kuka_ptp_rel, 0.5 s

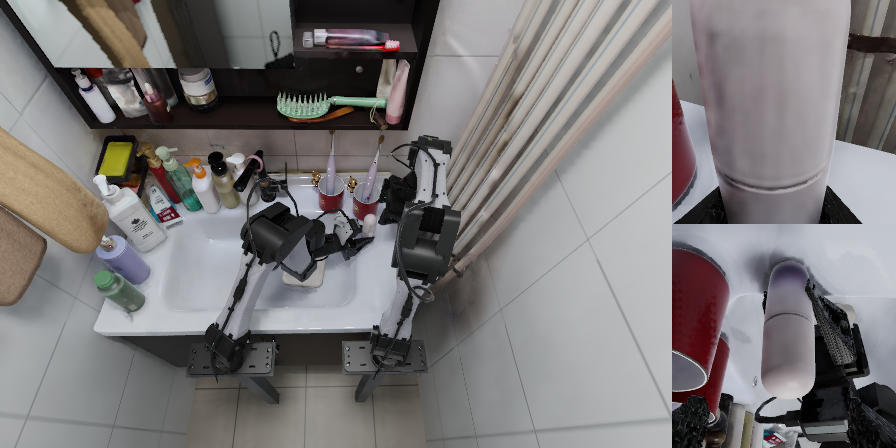R joints -14 107 95 -81 -25 79, 345 -198 148, 5 43 -90, -100 8 -2, 70. L joints -35 135 47 81 34 5, 342 -168 33, 35 -93 -10, -94 -35 0, 38. Camera -191 -49 917, 54 -3 -84, -2 -100 2

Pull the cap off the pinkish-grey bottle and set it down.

R: PTP_REL {A1 0.18, A2 0.03, A3 -0.11, A4 0.17, A5 0.12, A6 -0.04}
R: GRIP(70.1)
L: PTP_REL {A1 -0.28, A2 -0.10, A3 -0.08, A4 0.26, A5 -0.45, A6 0.31}
L: GRIP(0.0)
